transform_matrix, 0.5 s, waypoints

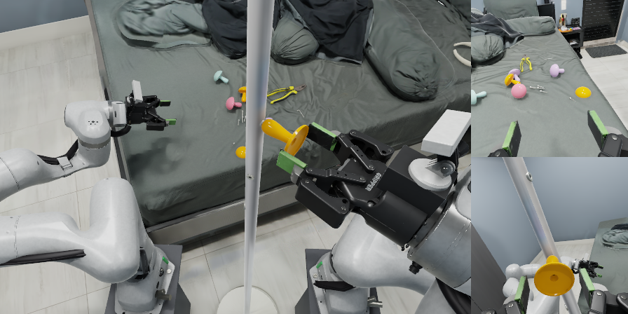R -52 -72 776, 62 79 -3, 76 -61 -23, 69. L 500 256 193, 32 -90 -31, -94 -34 2, 88. Camera -313 -7 1138, 55 3 -83, 4 -100 -1
right matrix: 0.198 0.761 0.618 -0.052 -0.120 -0.607 0.785 -0.072 0.973 -0.230 -0.029 0.776; gripper: 0.069
left matrix: 0.124 -0.939 0.321 0.500 -0.280 -0.344 -0.896 0.256 0.952 0.021 -0.306 0.193; gripper: 0.088

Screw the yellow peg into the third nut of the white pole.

right matrix: 0.194 0.757 0.624 -0.074 -0.117 -0.614 0.781 -0.100 0.974 -0.224 -0.030 0.777; gripper: 0.081
left matrix: 0.124 -0.940 0.319 0.500 -0.281 -0.342 -0.897 0.256 0.952 0.021 -0.307 0.193; gripper: 0.087
